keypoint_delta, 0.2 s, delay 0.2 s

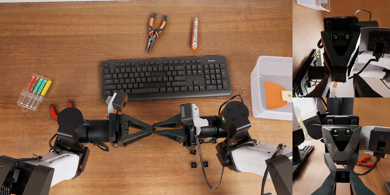R 36 711 192, -100 1 -4, -4 2 100, 16. L 9 709 188, 100 0 2, 0 -100 1, 26. Camera 897, 1 93 36, 100 -1 0

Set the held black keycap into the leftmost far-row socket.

R500500500500500505500500495 L502502501500510505499494504
